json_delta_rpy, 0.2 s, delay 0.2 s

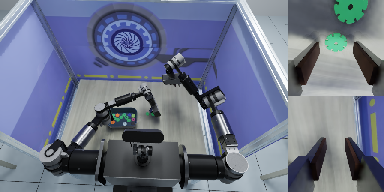R 593 -231 272, 27 -36 -89, -14 -93 33, 23. L 485 -104 28, 9 -29 -95, 95 30 0, 42. Camera -195 -14 1281, 56 2 -83, 4 -100 0

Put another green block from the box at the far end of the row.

{"right": {"grip": 0.33}, "left": {"position": {"x": -2.3, "y": 47.4, "z": 28.4}, "rotation": {"roll": 2.8, "pitch": 4.0, "yaw": 13.1}, "grip": 0.56}}
